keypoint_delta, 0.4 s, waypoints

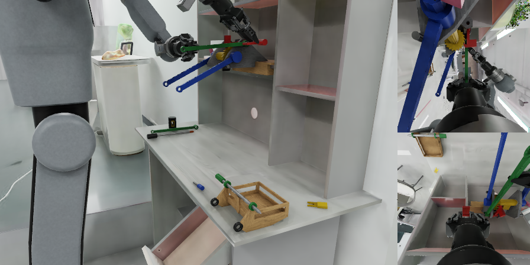R 162 -9 929, 69 66 29, -39 0 92, 28. L -4 11 967, 39 -1 -92, -7 -100 -2, 12. Camera 410, 0 28 96, 100 0 0

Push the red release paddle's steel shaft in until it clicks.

R494501516488501525510501474 L500500500501511500499487500
